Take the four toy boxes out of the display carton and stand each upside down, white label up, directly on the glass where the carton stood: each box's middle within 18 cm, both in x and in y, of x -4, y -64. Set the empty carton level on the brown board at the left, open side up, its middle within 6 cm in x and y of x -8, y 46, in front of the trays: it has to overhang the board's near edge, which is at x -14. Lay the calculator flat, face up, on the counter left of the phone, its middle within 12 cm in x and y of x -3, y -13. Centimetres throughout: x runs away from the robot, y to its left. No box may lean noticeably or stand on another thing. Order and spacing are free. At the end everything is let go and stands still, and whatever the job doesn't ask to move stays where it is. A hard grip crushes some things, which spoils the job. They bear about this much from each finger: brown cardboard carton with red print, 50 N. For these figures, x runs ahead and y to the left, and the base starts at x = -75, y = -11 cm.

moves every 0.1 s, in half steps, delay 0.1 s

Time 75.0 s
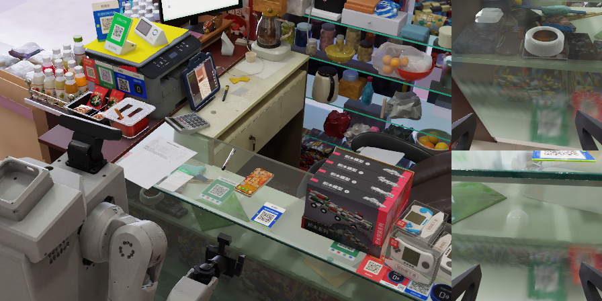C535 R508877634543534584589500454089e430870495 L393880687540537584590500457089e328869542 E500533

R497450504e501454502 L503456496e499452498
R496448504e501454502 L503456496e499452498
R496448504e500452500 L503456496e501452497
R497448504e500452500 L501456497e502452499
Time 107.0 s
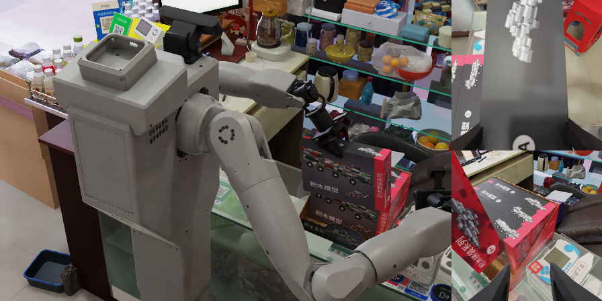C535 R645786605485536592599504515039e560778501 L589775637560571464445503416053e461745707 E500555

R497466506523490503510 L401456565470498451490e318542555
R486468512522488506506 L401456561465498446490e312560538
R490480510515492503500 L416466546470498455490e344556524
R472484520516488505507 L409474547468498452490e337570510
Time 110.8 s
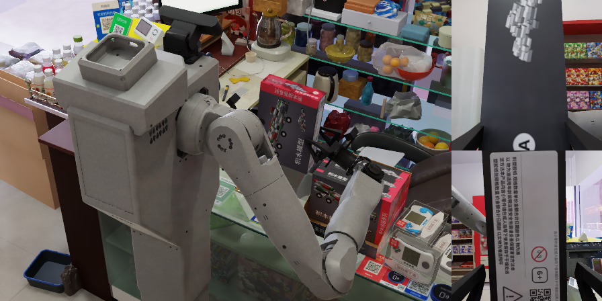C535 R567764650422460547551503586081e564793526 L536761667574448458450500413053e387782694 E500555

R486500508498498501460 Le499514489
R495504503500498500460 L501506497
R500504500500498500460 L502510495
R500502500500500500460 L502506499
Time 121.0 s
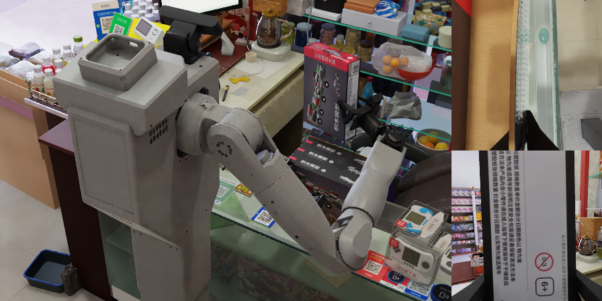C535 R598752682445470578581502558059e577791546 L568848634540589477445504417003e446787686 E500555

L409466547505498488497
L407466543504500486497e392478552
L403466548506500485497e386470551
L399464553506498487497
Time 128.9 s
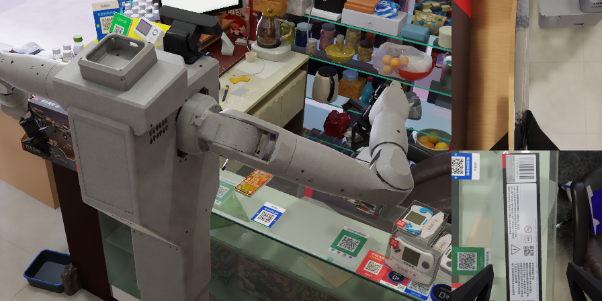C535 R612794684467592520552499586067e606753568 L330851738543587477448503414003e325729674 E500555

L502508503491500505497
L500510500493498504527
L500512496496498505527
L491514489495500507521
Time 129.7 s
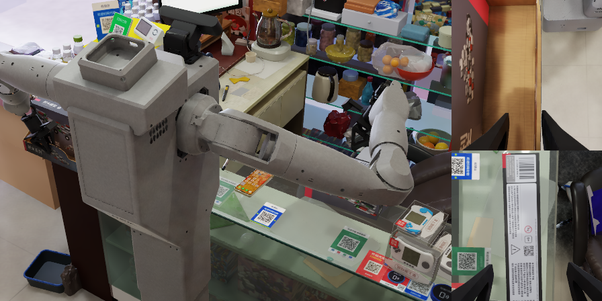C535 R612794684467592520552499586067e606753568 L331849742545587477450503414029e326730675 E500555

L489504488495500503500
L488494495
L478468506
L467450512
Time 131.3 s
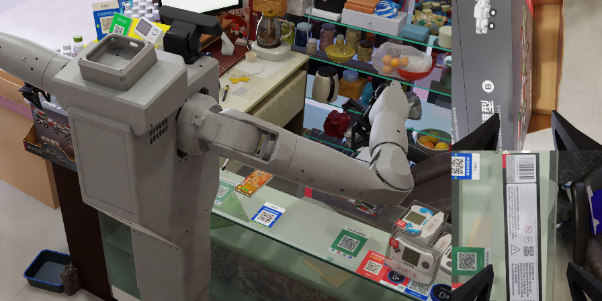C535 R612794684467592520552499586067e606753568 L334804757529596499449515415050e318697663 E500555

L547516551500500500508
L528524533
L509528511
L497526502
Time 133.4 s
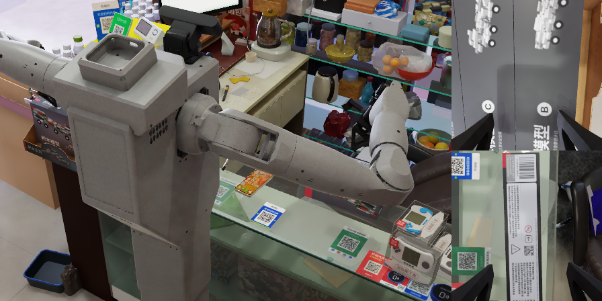C535 R613794684467592520552499586067e606753567 L342807766530595501449516415057e320706669 E500555

L508532486
L508530491
L508528493
L507524492
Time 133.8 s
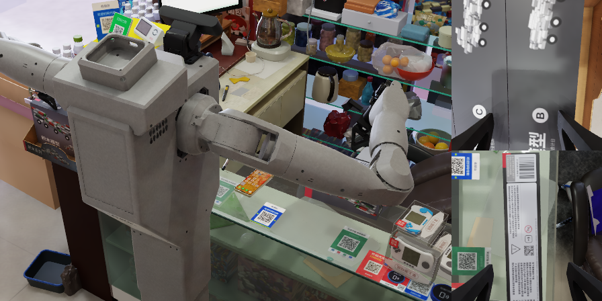C535 R613794684467592520552499586067e606753567 L342810765529596501449516415058e320706669 E500555

L503520489
L500518479
L493516472
L488516463494500501500
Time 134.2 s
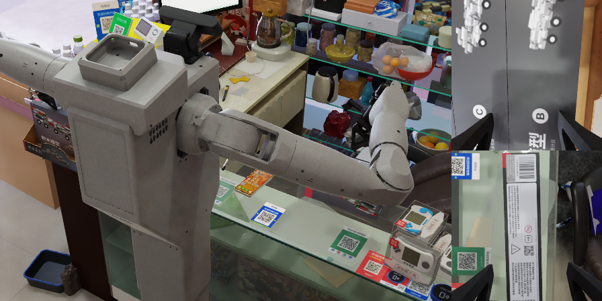C535 R612794684467592520552499586067e606753567 L341810765530595503450519416058e320706668 E500555

L487516461490500503500
L490516466490500503500
L495520471483502507500
L496522472476502511500
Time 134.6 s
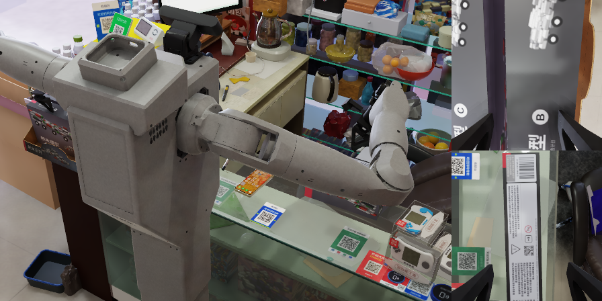C535 R612794684467592520552499586067e606753567 L339810760528596499450513415058e320704667 E500555

L503520485483500507500
L511520496483500507500
L506520494477500513500
L511526496475500512500
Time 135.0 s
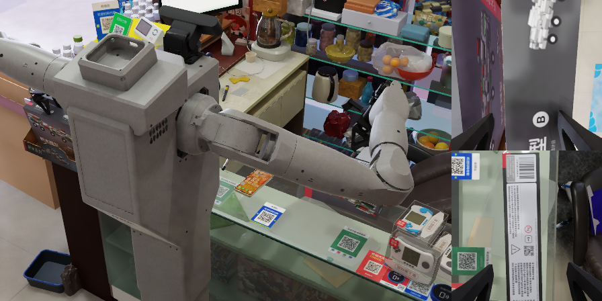C535 R612794684467592520552499586067e606753568 L336812756519597484449496414058e321708670 E500555

L514524501480498509500
L515518503489500504500
L513516502
L513512502
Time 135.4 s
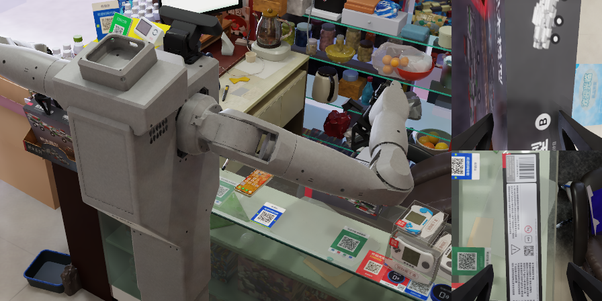C535 R612794684467592520552499586067e606753568 L337813757512596473450482415058e323715674 E500555

L511512499
L500500500500500500500
hold
hold
L503504501
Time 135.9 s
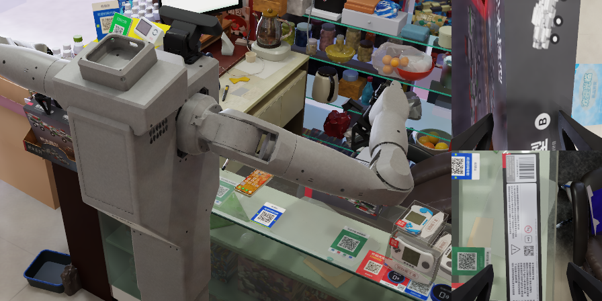C535 R612794684467592520552499586067e606753568 L337813757512596473450482415058e323715674 E500555

L503504501
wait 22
L500496500
L500490500496500500500
L499486498494500501500
L500490500
L499492503
L497494502
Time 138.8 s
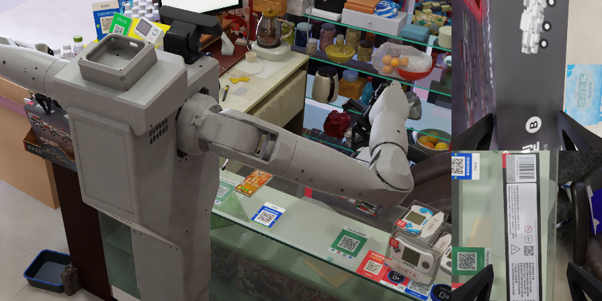C535 R612794684467592520552499586067e606753568 L337813756511595470450479416058e323715674 E500555

L495494498500500500508
L493494495500500500508
L490498490505498497516
L487500489510498494512
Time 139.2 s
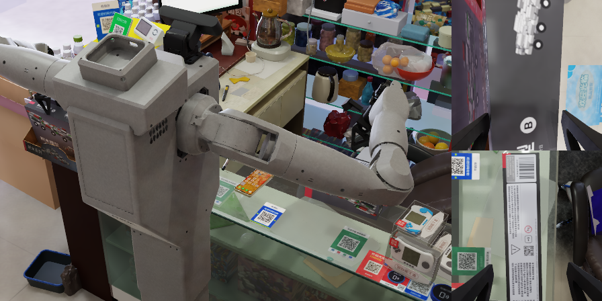C535 R612794684467592520552499586067e606753568 L338812756513595471450481416067e323714674 E500555

L483498487507500496507
L480504486508500498500
L490510494515500494500
L491512492510502494500
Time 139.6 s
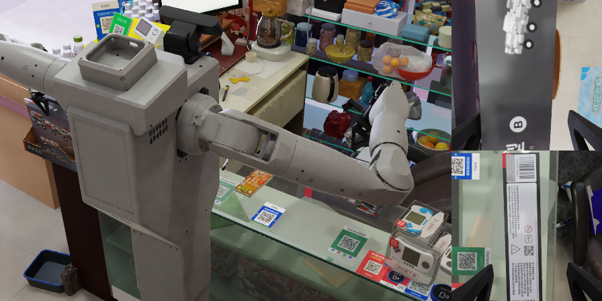C535 R612794684467592520552499586067e606753567 L338813756520596483450495414076e321709671 E500555

L490510490506502499500
L495512496508500498500
L500514496509500495500
L496514493507500496500
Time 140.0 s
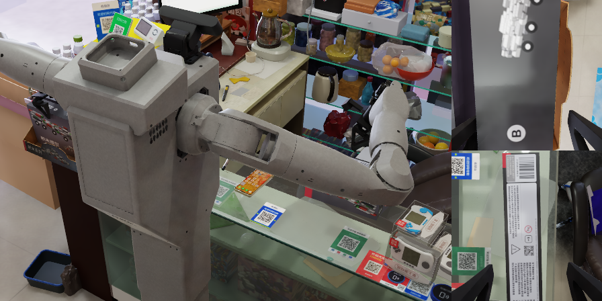C535 R612794684467592520552499586067e606753567 L339815756524596489450503414076e320707669 E500555

L494512494
L494512494504502500495
L498514497508502498495
L496516493505500497500
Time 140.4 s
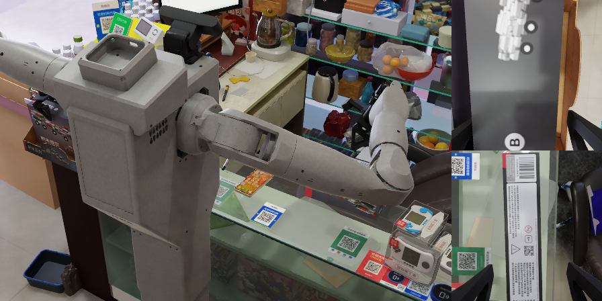C535 R612794684467592520552499586067e606753567 L340817757527596495450510414071e320706668 E500555

L495516491505500497500
L495512496
L493506492
L492502493
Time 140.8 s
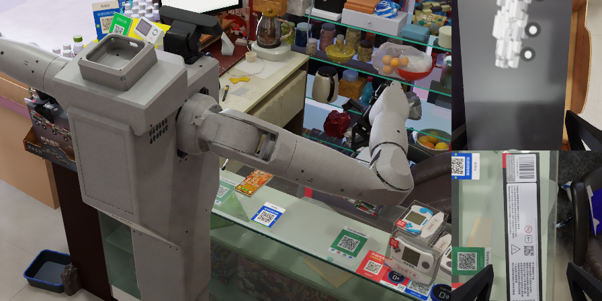C535 R612794684467592520552499586067e606753567 L340819757529596498450513414071e320706668 E500555

L493502495
L493502495
L493502495
L494502497
L495502498
L497502499
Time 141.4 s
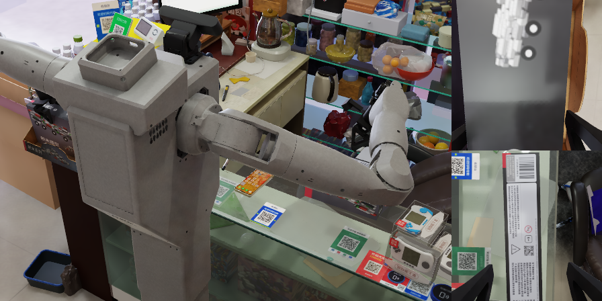C535 R612794684467592520552499586067e606753567 L339819756529596497450512414071e320706668 E500555

hold
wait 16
L500504500500500500460
L500504500500500500460
L500504500500500500460
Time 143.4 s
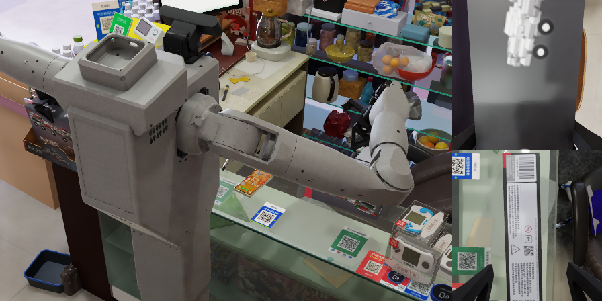C535 R612794684467592520552499586067e606753567 L339819756528596497450512414054e320706668 E500555

L500504500500500500460
L500504500500500500460
L503504501500500500460
R495500498502500503500 L502494499
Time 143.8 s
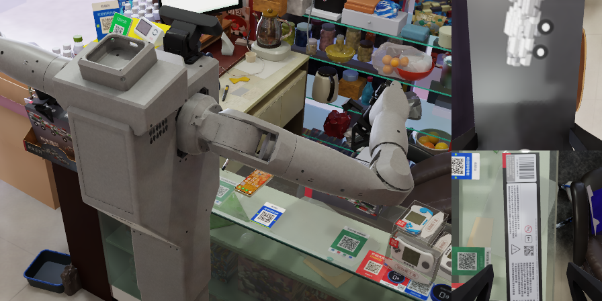C535 R612794684467592520552499586067e606753567 L339819756528596497450512414054e320705667 E500555

R490498499504500507500 L499484498
R473494497509500516500 L498458497
R463488496513500523500 L495434496
R450486494516500528500 L497404499
R445488492518500531500e499504462 L501386506505500497490
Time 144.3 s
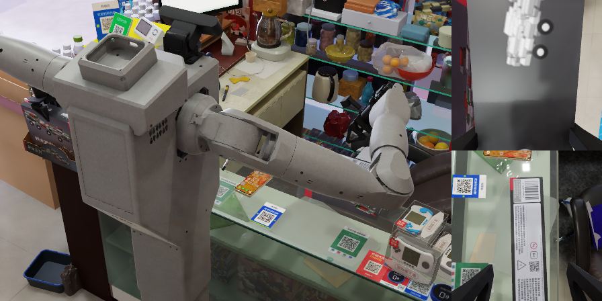C535 R606790684454584528553500585067e605754563 L337811751525596493449507414054e319699664 E500555

R439488489517498534506e496506461 L499376507507500496490
R445484488518498531506 L497376502505500497490
R444486490518498531506 L502376495
R438486492519498533500 L509378492502500496490e507428464
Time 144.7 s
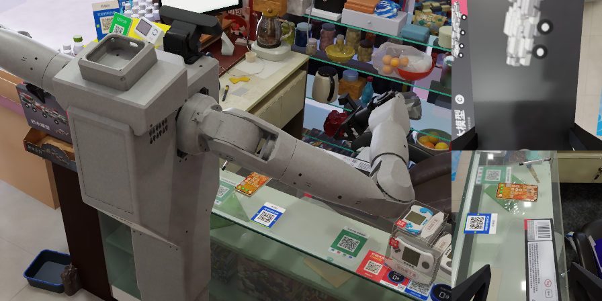C535 R594785683436567538552500586073e604756557 L336790750526596494449508414054e318687657 E500555

R438488492519500533500 L544402480499500489490e508438470
R440488491517500534500 L568428466492500486490
R440488488517498534505 L596462443486502483490
R440486491519498533505 L620478439485502478490
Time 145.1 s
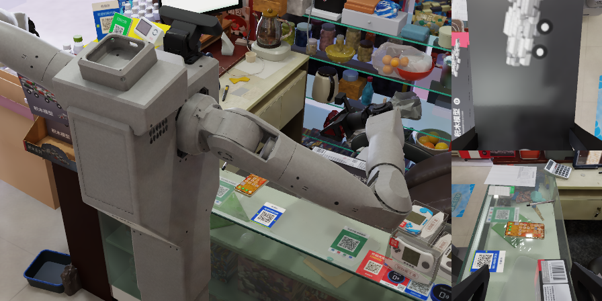C535 R583781683424548545552501586075e602760552 L344775744532594490450508414054e319677652 E500555

R439486493519498533505 L632478441486502476490
R434484494519498533500 L630474442484504477490
R434484494520500535500 L628474446484504477490
R436484493520500535500e464554486 L631478451485502474490
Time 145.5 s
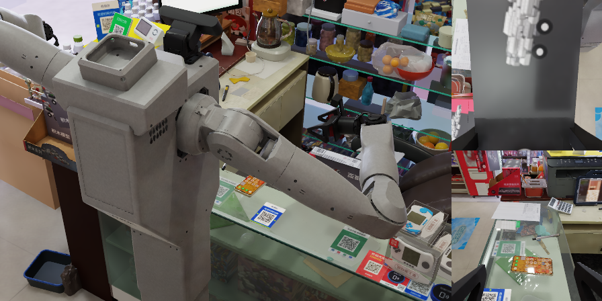C535 R572776682416523550551501586080e598765548 L369773731545586478449505414054e319675651 E500555

R437486494520498535505e460560490 L638482459483502470490e503516521
R434486496520498535505 L642486466481502467490e503532533
R433484495518498536505 L647492472480500465490
R436480493520498535500 L644498469478500464490
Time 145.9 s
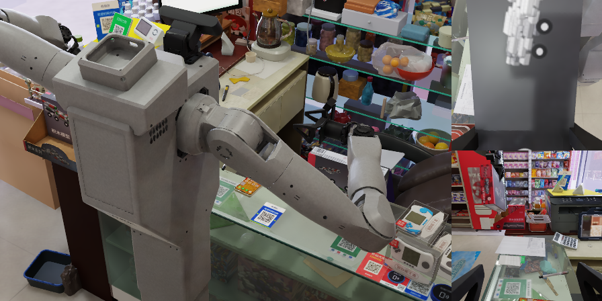C535 R560772681414496550550501586085e592775546 L394769724560573469450504413053e320679655 E500555

R447480496518500531500 L647494472478502462490
R451484495516500528500 L651490474480502461490
R466490496511500519500 L651490474481502462490
R478492498508500514500 L652486472478502462490
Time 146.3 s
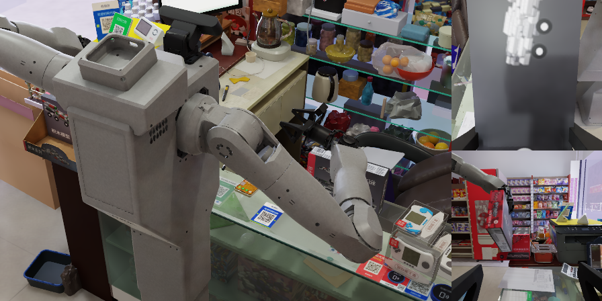C535 R550769680416474548549501587086e585783546 L421769719574553459451502413053e320693664 E500555

R493496499504502507500e483520503 L641486473479502463490
R500496500 L596488483487500473490
L590486484488500475490
L566486490491500480490
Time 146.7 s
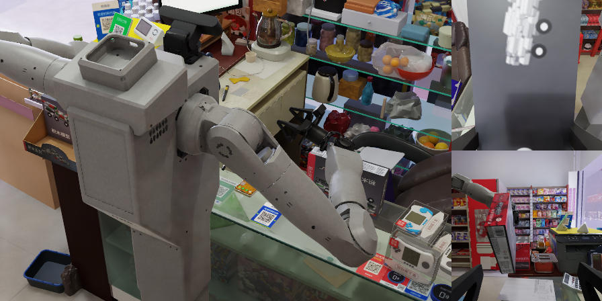C535 R549767680418469548550501586086e582786546 L443769714582533454450502413053e323710673 E500555

R498504501 L584484489489500476490
L572484489491502480490
L585482488489500476490
L571482492490500478490
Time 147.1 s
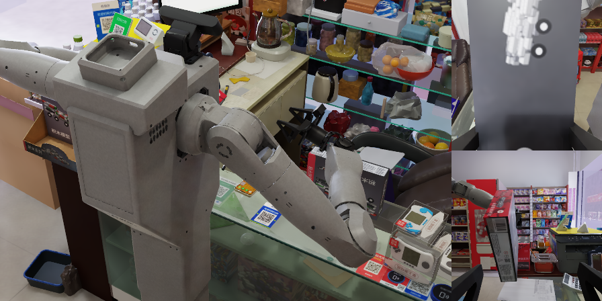C535 R549767680418469548550501586086e582786546 L456769711585521451450501413053e327722678 E500555

L581480493489498476490
L573480491490500478490
L582478490486500476490
L572478489488500479490
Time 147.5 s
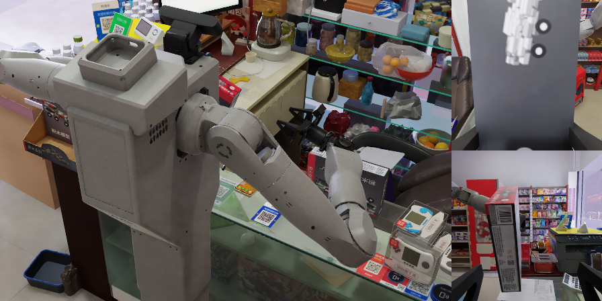C535 R549767680418469548550501586086e582786546 L471768708587506450450501413053e333736683 E500555

L579480490489500476490e549594514
L568482491490500478490e545588511
L578486488486500476490e556596510
L571494483486500480490
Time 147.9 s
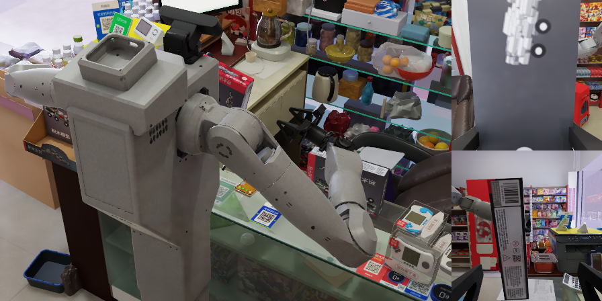C535 R549767680418469548550501586086e582786546 L483765708587494451451502413053e340748686 E500555

L575488483487502477490
L552482491492500482490
L560480496491498480490
L546480497491500484490
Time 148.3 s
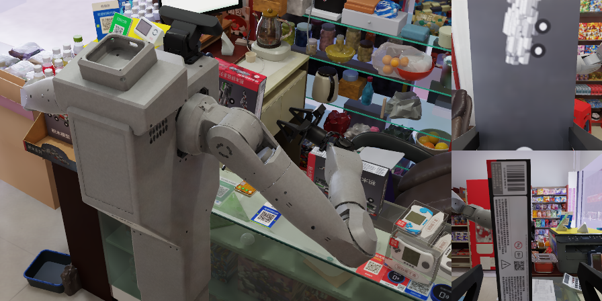C535 R549767680418469548550501586086e582786546 L495767704585482451450500413053e350762687 E500555

L550478495493500483490
L553478493492500482490
L545480498493500483490e547550498
L535482496495500487490e537542497
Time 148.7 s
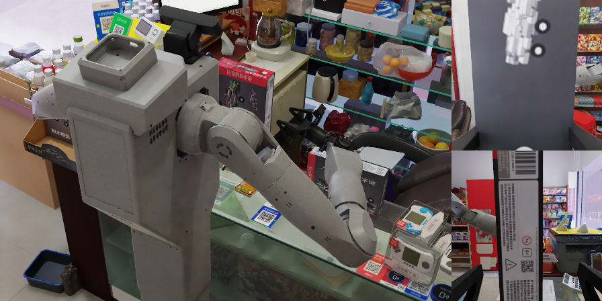C535 R549767680418469548550501586086e582786546 L505766702583472452450499413053e358770687 E500555

L516482500498500492490
L506486503
L499488507
L499486507
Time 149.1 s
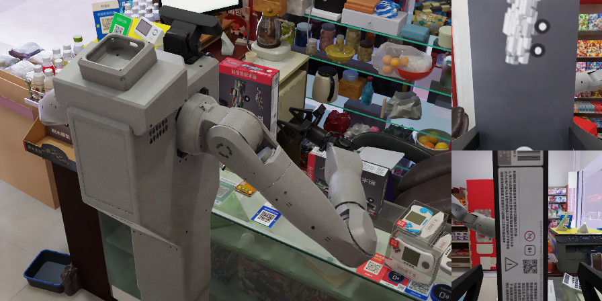C535 R549767680418469548550501586086e582786546 L507766701582470452450499414053e362774687 E500555

L499486507
L500488504
L501492502
L501496502
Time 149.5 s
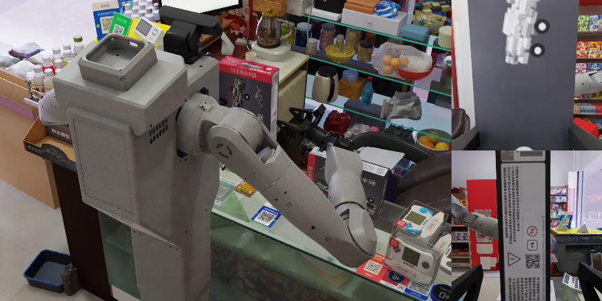C535 R549767680418469548550501586086e582786546 L507764702582469452450500413053e362774687 E500555

hold
hold
hold
hold
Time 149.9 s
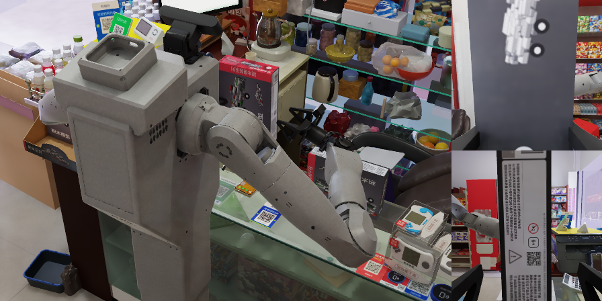C535 R549767680418469548550501586086e581786546 L507764702582469453450500413053e362774687 E500555

hold
R490502503
R479500507
R461492516
R446490522
R441484526503498501495
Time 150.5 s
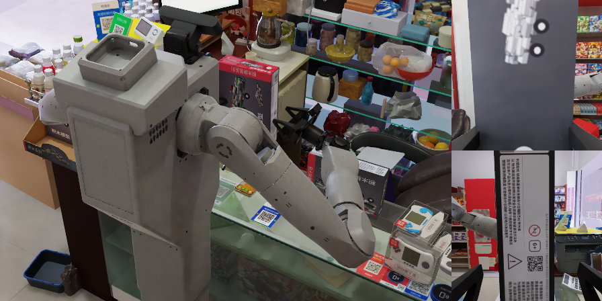C535 R543767682418469549551502586086e580788547 L507764702582469453450500413053e362774687 E500555

R447476528503498501495
R463480523503498501495
R474486515
R489494509500500500460
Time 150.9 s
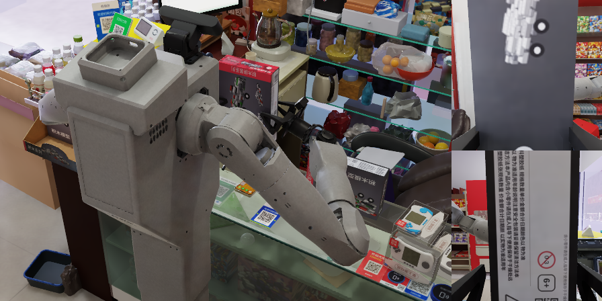C535 R535763686418468547550500587081e578790552 L507764702582469453450500413054e362774687 E500555

R495500503499500498460
R500502500500500500460
R500502500500500500460e494508501
R500502500500500500460
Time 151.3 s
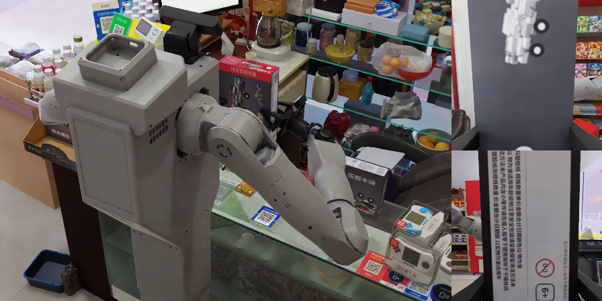C535 R534763687418468548550501586058e578791553 L507764702582469452450500413054e362774687 E500555

R498502501500500500460
L499504498500500500527
L499504498500500500527
L499504498500500500525
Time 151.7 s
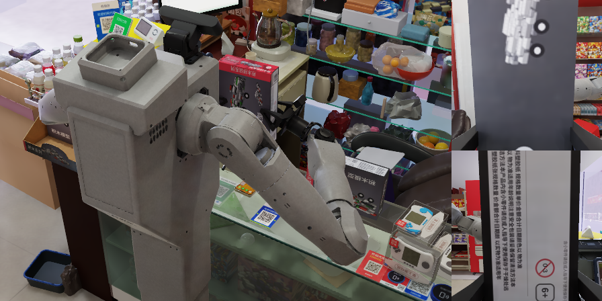C535 R534764687417470548550500587058e577791553 L507762703582467453450501413074e362774687 E500555

L501514497499500503506
R503492501 L500516500
R503492501 L500512500
R503496501 L500508500
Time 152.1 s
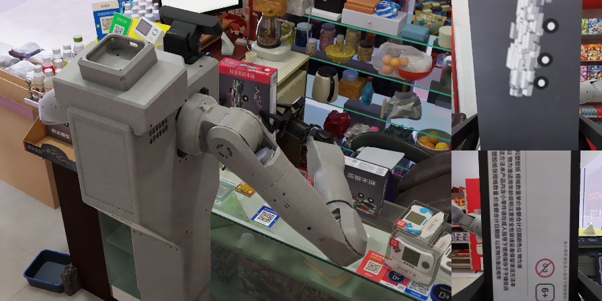C535 R533765687418470548550502587058e577792552 L507762702582467453450501413079e361773687 E500555

R503496501 L488512507
L474516515
R509504500497500495490 L443530530503500505500
R519508496495500491490 L419536548505498509500
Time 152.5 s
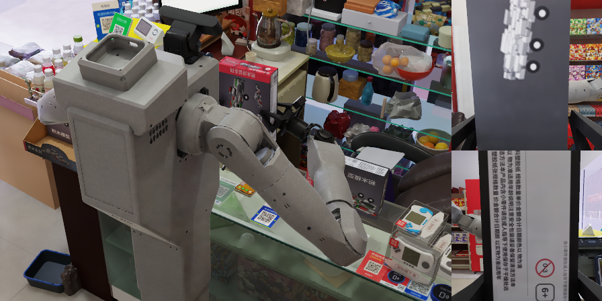C535 R534764687418469548550501587058e578790552 L503764703581468451449501414079e358771687 E500555

R543520491488500479490 L401536556510496517500
R537518493490500483490 L427524542509496516500
R552522494487500477490 L422522537514496520500
R533516497492500486490 L445516524511498515500e461466488
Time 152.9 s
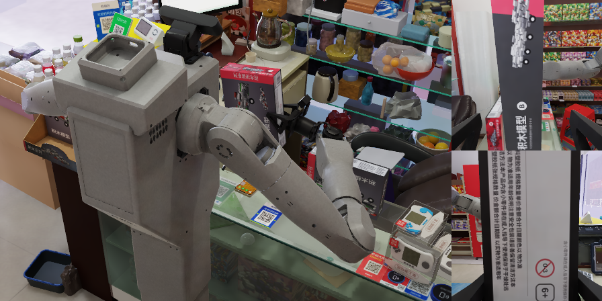C535 R541766686415481550550501586058e583785550 L487768713585479452451502413079e348761685 E500555

R554530490484500472490 L426522528514498520496e450450485
R543524491486500480490 L440522525510498517500
R567530488481502471490 L423526530513496523500
R549520493489502481490 L439518526511498519500
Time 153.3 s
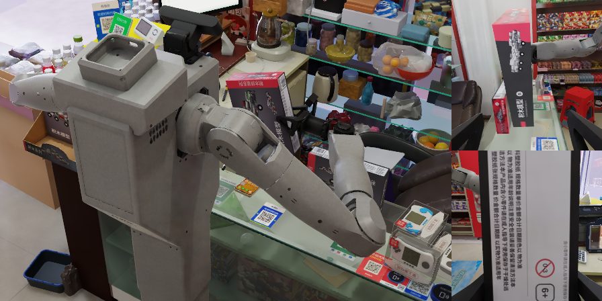C535 R549769684414498550550502586058e589778549 L476770718587492452452504412076e340751684 E500555

R565530488483500470490 L419524532514498524500
R548522491486500480490 L438518528511498519500
R566528490481502471490e525466495 L420520537516496523500
R546518492489502481490e514480497 L440514527512498516500
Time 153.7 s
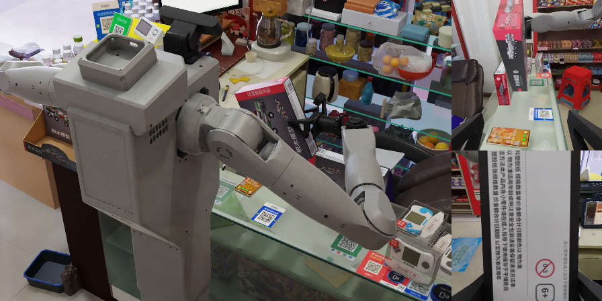C535 R559773682415516550550501586058e594771548 L463773723588509453453504412076e334740682 E500555

R565530489483502470490 L416522534516498523495
R582538483479502463490 L389526552521496529495
R598554479472502454490 L368532559525494536495
R603554478473504453490 L360530566526492538500
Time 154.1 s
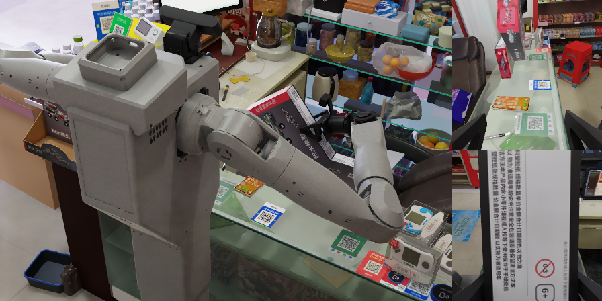C535 R572780679421542545550501587058e598765548 L444778732585530457453508412070e328726679 E500555

R588566477473502453490 L363526559524494539500
R574574472472502454490 L365526558523496537500
R567584471473502456490 L365528558523496537495
R565588468473502456490 L366532556523496537495e496426489
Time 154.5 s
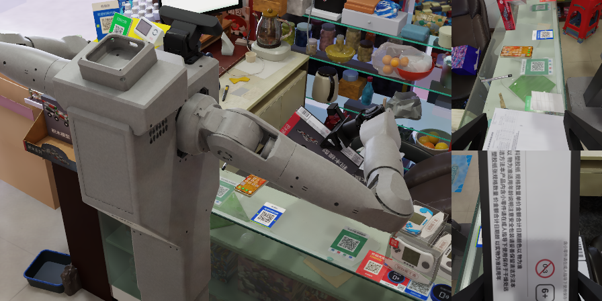C535 R586795675440572535551500586058e602758548 L418782744575558468454512412066e324710676 E500555

R562590467473502456490 L366530556523496537495e499430489
R561588470474504455490 L353538556525496541500e501432490
R552580475479504463490 L346538560524494542500
R541572479484504472490e495518507 L366528560523494536500
